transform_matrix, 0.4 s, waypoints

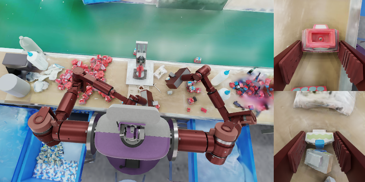R 455 -225 24, 29 39 -87, 80 -60 0, 37. L 238 -130 21, 8 -49 -87, -99 -17 1, 47. Camera -41 -13 1148, 32 1 -95, 8 -100 1
right matrix: 0.521 0.802 0.292 0.455 0.700 -0.597 0.393 -0.225 0.489 0.000 -0.872 0.024; gripper: 0.037
left matrix: 0.149 -0.986 0.079 0.238 -0.853 -0.169 -0.494 -0.130 0.500 0.006 -0.866 0.021; gripper: 0.047

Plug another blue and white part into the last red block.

right matrix: 0.524 0.801 0.289 0.453 0.699 -0.599 0.392 -0.225 0.488 -0.003 -0.873 0.069; gripper: 0.022
left gripper: 0.034
